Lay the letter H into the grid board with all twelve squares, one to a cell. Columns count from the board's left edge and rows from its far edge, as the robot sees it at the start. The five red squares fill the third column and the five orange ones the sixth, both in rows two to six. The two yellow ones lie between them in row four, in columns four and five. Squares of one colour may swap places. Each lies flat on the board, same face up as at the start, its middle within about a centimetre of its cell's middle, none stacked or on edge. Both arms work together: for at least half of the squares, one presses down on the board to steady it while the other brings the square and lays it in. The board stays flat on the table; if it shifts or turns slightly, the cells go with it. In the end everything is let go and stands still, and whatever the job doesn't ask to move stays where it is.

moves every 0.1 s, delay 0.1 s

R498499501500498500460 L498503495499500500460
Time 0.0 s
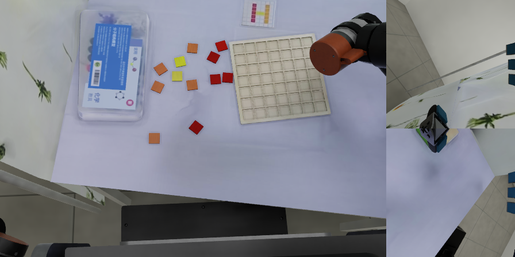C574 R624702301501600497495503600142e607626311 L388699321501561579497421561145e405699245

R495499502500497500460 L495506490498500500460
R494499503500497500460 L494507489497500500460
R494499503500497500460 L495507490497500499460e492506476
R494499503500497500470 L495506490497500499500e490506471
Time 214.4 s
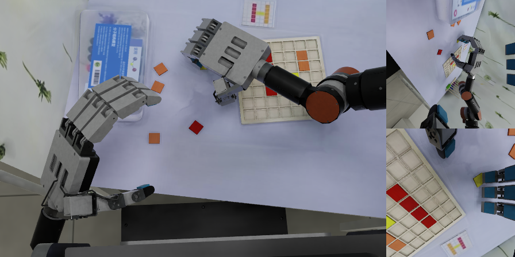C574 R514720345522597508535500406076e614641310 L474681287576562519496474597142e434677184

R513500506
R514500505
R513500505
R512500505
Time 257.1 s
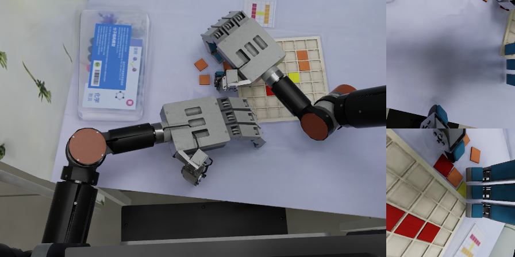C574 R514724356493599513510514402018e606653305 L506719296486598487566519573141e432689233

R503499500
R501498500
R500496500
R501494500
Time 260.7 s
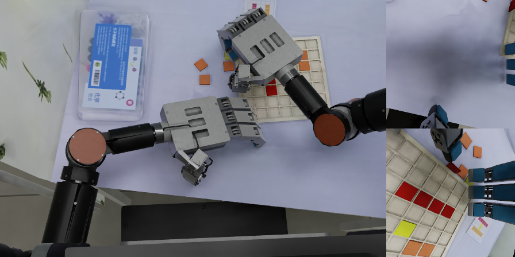C574 R523717352500600505500505400028e614645308 L506719296486598487566519573141e432689233

R500500498499501500500
R500498499
R499497500
R500498500
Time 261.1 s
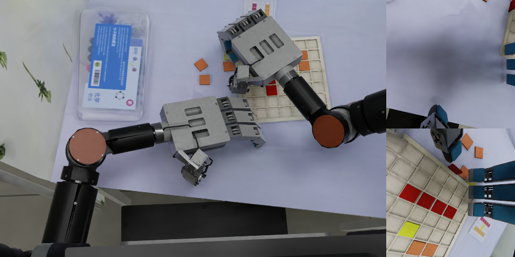C574 R523717351500600504499504400028e614645308 L506719296486598487566519573141e432689233

hold
hold
hold
R500505501
R500509501
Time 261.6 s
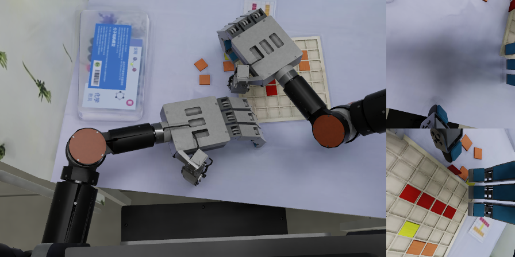C574 R523717351500600504499504400028e614645308 L506719296486598487566519573141e432689233

R499510500
R499506500
R500505499
R500507499
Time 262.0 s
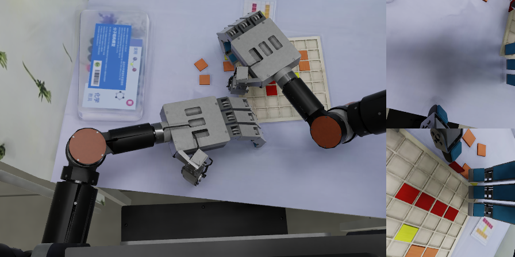C574 R523721351500600504499504400028e613647308 L506719296486598487566519573141e432689233

R500505500
R500503500500499500493
R500502499500499500493
R500501499500500500485
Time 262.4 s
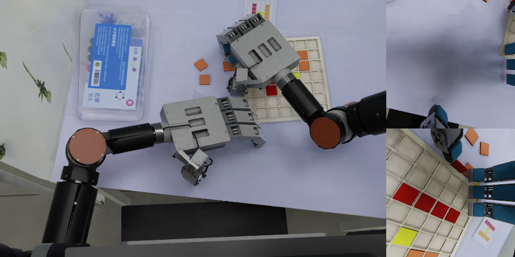C574 R523722351500600504500504400025e612648307 L506719296486598487566519573141e432689233

R500500500500500500488
hold
hold
hold
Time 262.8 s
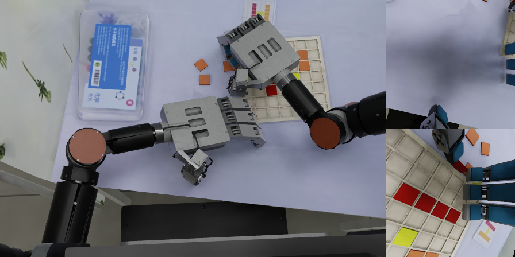C574 R523722351500600504500504400012e613648307 L506719296486598487566519573141e432689233

hold
R500499500
R500495500
R500491500
R500490500499501492500
R500491501499501484500
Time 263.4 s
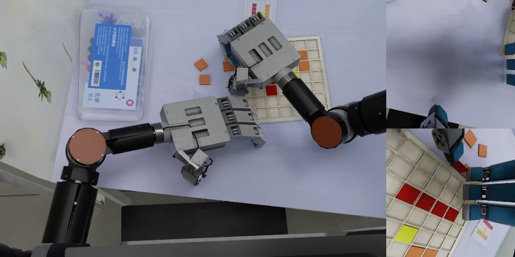C574 R524720351507600504499504400012e611645308 L506719296486598487566519573141e432689233

R497489500499500484500
R497489499499500484500
R497492499500500491500
R497497499
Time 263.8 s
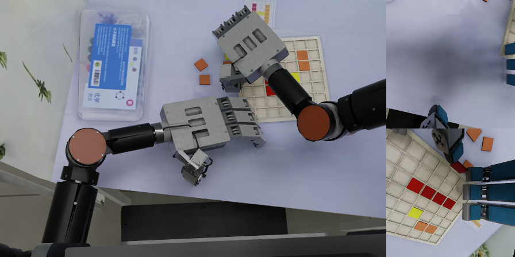C574 R523716351527596503500504400011e606638309 L506719296486598487566519573141e432689233

hold
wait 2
R513498501e511493503
R544493501501498498500e533478506
R566488500501498497500e548467506
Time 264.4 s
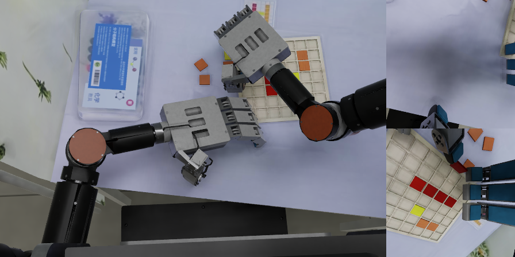C574 R531715351529596504502504400011e610633310 L506719296486598487566519573141e432689233

R554490498e538472502
R524495500e516488500
R504499500
hold
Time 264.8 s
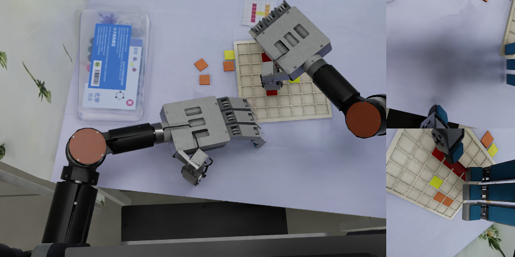C574 R545712351530595505502504400011e621626312 L506719296486598487566519573141e432689233

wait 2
R499502494e496499500
R496509479499500501500e484498500
R495515466e473497499
R500516463500499499500e469497497
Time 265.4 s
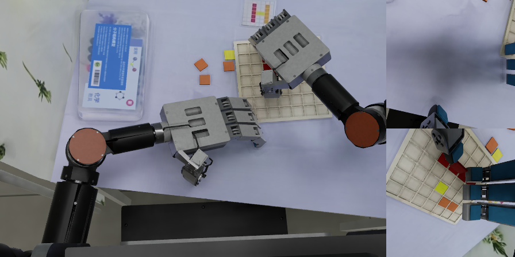C574 R544715345529596504501503400011e617625311 L506719296486598487566519573141e432689233

R505512469501498498500e472496496
R506506482501498498500e482497497
R503502494e493499499
hold
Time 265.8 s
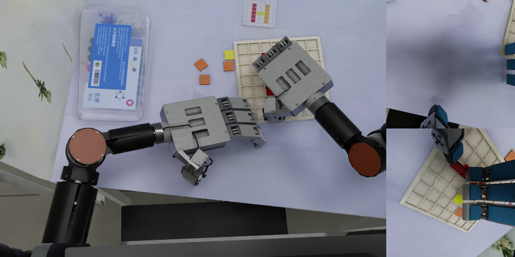C574 R546719335530595505503504400011e607624310 L506719296486598487566519573141e432689233

hold
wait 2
R500505500
R500509500
R500507500
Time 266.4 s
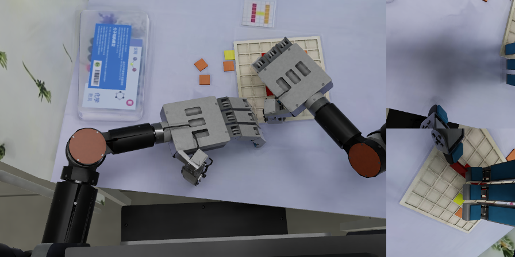C574 R546721335530595505503504400011e606625310 L506719296486598487566519573141e432689233

R500504500
R500502500
R500501499
R500501499500500500522
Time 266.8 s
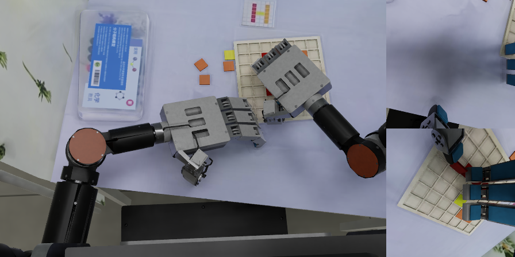C574 R546722335530595505503505400011e606626310 L506719296486598487566519573141e432689233

R500500500500500500522
R500499500500500500510
R500499500
R500497500
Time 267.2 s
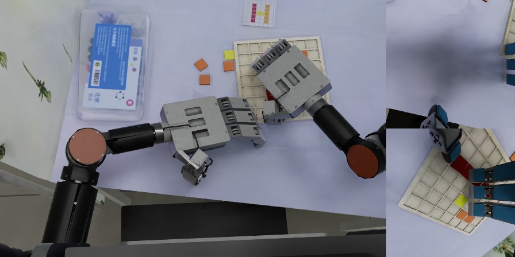C574 R546722335530595505503504400029e606626310 L506719296486598487566519573141e432689233

R500495500
R500497505503497501488
R500500510505494502488
R501501511506493502500
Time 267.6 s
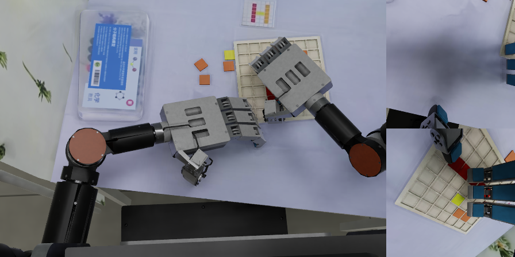C574 R546720336529595509506507400020e607626310 L506719296486598487566519573141e432689233

R501500511506493502500
R501504507503496500500
R501508503
R502505501
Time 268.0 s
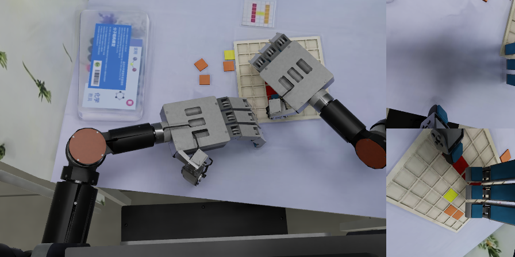C574 R546722340526595517514514402017e608628310 L506719296486598487566519573141e432689233

R503502500
R503501500
R504501500
R503499500
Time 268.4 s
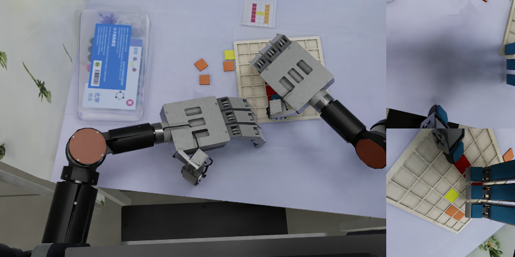C574 R547722340526595517514514402016e609628310 L506719296486598487566519573141e432689233

R501496500
R497492499
R494489497
R493489496
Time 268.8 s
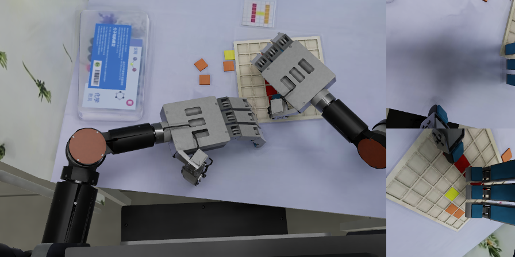C574 R546720339526595517514514402017e609626310 L506719296486598487566519573141e432689233

R493489496e501495501
R493488495
R496492497
R498497499
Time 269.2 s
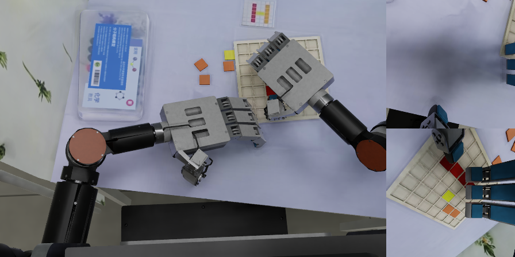C574 R544715337526595517514514402017e609624310 L506719296486598487566519573141e432689233

hold
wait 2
R504504502
R507509505
R508511505
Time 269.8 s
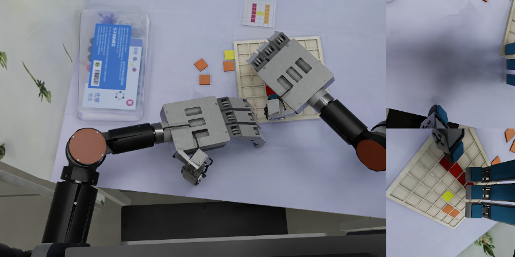C574 R545717338526595517514514402017e609624310 L506719296486598487566519573141e432689233

R508510504
R508510504
R505506503
R501505501
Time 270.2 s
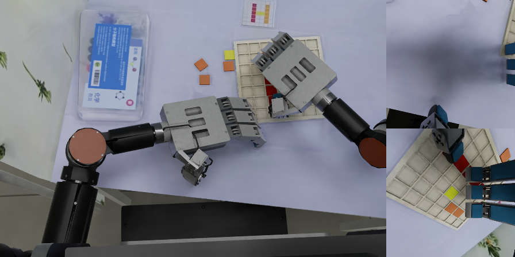C574 R547720340526595517514514402017e610627310 L506719296486598487566519573141e432689233

R500507500
R499505499
R498502498
R498501499
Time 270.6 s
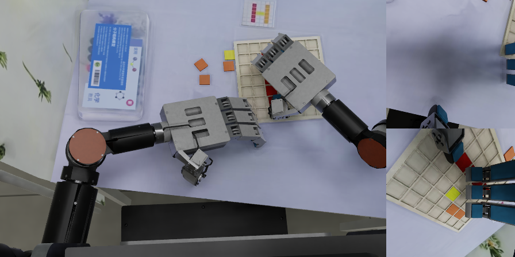C574 R547722340526595517514514402017e610629310 L506719296486598487566519573141e432689233

R498501499
R499499499
R499496500
R497492499
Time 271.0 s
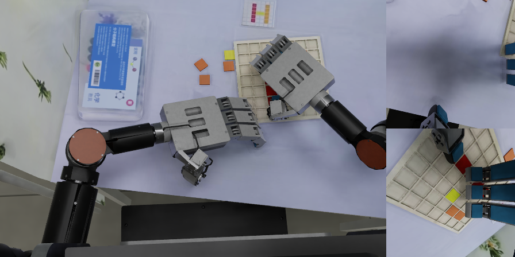C574 R547722340526595517514514402017e610628310 L506719296486598487566519573141e432689233

R495489496
R494488496
R494488496
R494488496
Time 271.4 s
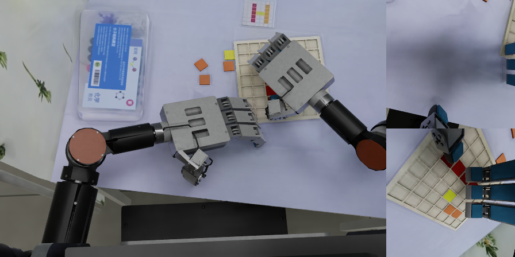C574 R545718338526595517514514402017e609625310 L506719296486598487566519573141e432689233

R496493498
R499498500
hold
hold
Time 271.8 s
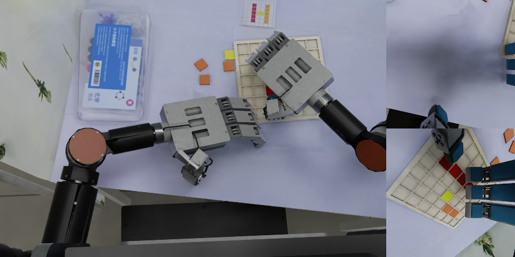C574 R544715337526595517514514402017e609624310 L506719296486598487566519573141e432689233

hold
R503505502
R506510504
R508511504
R508511504
R507510504
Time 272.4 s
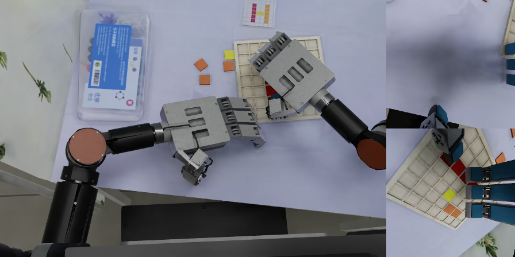C574 R546719339526595517514514402017e610626310 L506719296486598487566519573141e432689233

R504508502
R501508500
R500505500500502500500
R500502500500503500500
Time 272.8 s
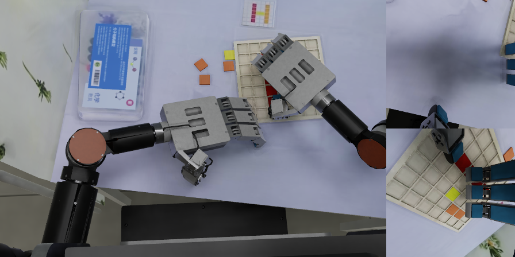C574 R547722340526595517513514402017e610629310 L506719296486598487566519573141e432689233

R499501499500503501500
R499501499500503501500
R499499499
R499496500
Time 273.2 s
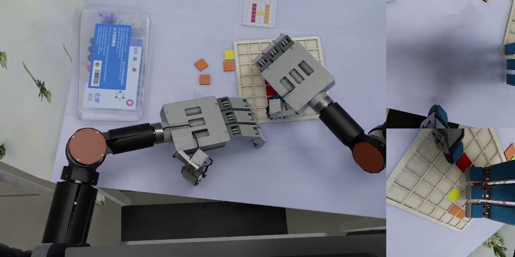C574 R547722340526595516509514401017e609630310 L506719296486598487566519573141e432689233

R497493498
R494491495500498500500
R492490495
R492490496500498500500
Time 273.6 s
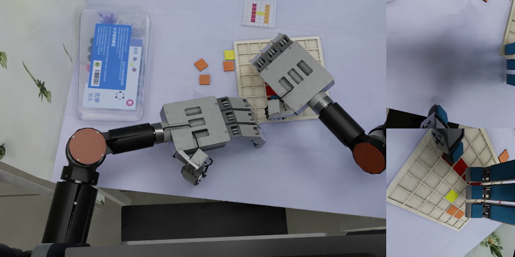C574 R545719338526595516510514402017e609628310 L506719296486598487566519573141e432689233

R492490495500497500500
R493490495
R496494497
R498498499
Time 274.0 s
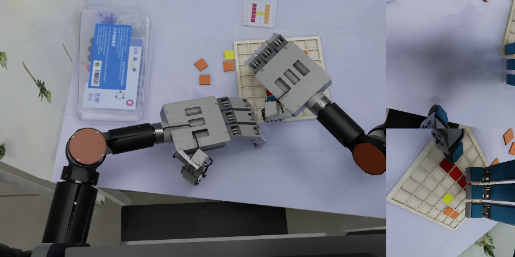C574 R543715336526595517513514402017e608625310 L506719296486598487566519573141e432689233

R500500500
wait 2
R494491514499499502500e504491501
R484472539499499507500e511478502
R485466544501501508500e511478501
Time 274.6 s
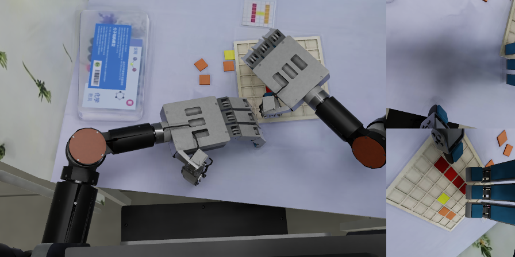C574 R539712341522596516514513402017e609622310 L506719296486598487566519573141e432689233

R495483522501501503500e505490500
R500497504
hold
hold
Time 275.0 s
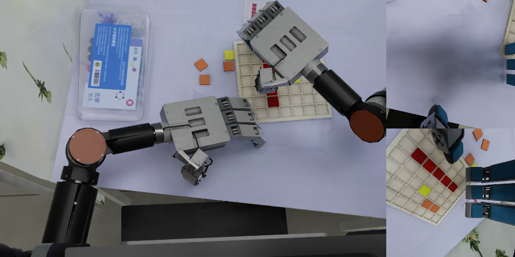C574 R537706349518597516512514402017e611618310 L506719296486598487566519573141e432689233

hold
R494499500500499502500e500504500
R477498500500496505500e499512501
R459497500500494509500e497523501
R449495502501494512500e495533501
R449496507501495513500e495540499
